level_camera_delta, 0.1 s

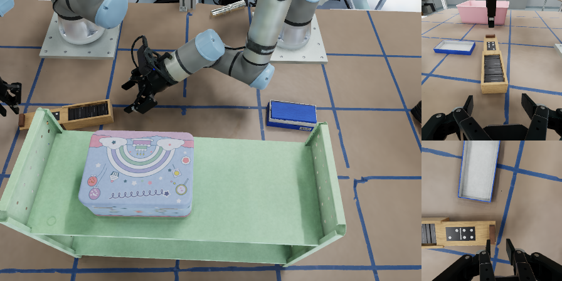R -514 718 484, 1 100 0, -97 0 -23, 30. L -218 745 550, -81 57 -18, -21 1 98, 83. Camera 807, 4 87 49, 100 -5 0

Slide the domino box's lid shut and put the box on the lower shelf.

R500500500 L479503502500499505499
